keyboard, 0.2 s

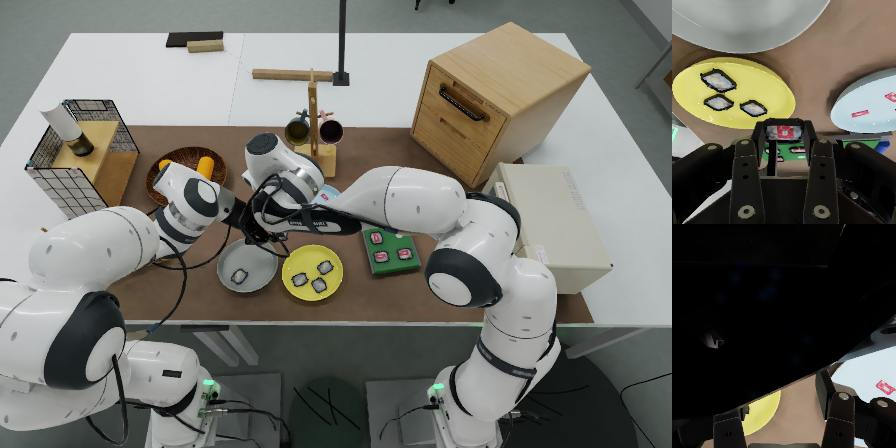R -145 908 564, 1 100 1, -4 0 100, 53. L -163 916 545, 65 76 0, -2 1 100, 37. Camera 1037, 1 85 53, 100 -2 0

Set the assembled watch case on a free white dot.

R> f2 s1 x1 L> s1 x37
